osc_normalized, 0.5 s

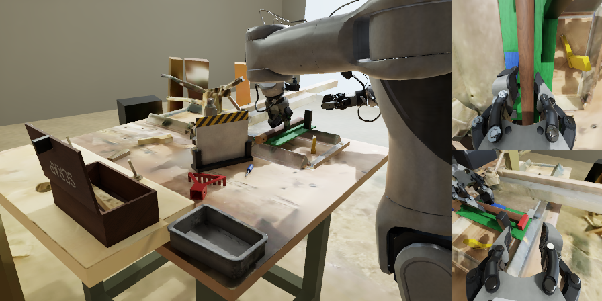R 414 -338 132, 88 41 -25, 42 -91 0, 51. L 470 -160 78, 2 -45 -89, -100 -4 0, 25. Camera -155 789 427, 64 -67 -37, -73 -69 0

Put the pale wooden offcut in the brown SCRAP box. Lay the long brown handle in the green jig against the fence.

[0.000, -0.002, -0.002, 0.000, 0.000, 0.000, 0.17, 0.000, -0.002, -0.001, -0.008, 0.005, -0.017, 0.31]
